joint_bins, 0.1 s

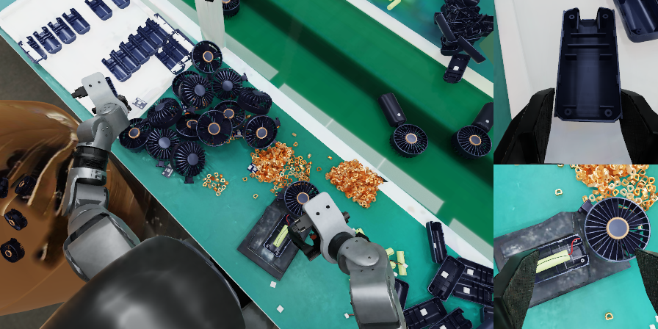R joints -59 -53 36 -25 47 68 37, 259 -32 127, 13 61 -78, 98 -22 -1, 69. L joints -1 46 40 19 -65 38 43, 162 524 39, 19 73 -65, 96 -27 -2, 43. Camera 117 -10 708, 23 23 -95, 70 -72 0

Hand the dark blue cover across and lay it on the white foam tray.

128 128 128 128 128 128 128 218 128 128 127 130 129 127 127 0
